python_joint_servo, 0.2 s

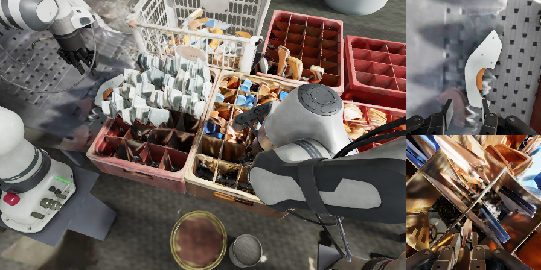R joints 10 -13 53 -162 27 163 -7, 227 -133 106, 14 14 -98, 70 -71 0, 20. L joints 6 -12 1 -156 1 144 -4, 389 523 132, 0 0 -100, 15 -99 0, 43. Camera -98 -78 718, 51 16 -85, 30 -95 0
right.servo_j([0.177, -0.232, 0.933, -2.828, 0.478, 2.846, -0.130])
right.gripper.move(0.020)
left.servo_j([0.107, -0.205, 0.014, -2.722, 0.025, 2.507, -0.068])
left.gripper.move(0.043)

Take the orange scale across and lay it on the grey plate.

right.servo_j([0.160, -0.205, 0.947, -2.836, 0.464, 2.890, -0.125])
right.gripper.move(0.013)
left.gripper.move(0.044)
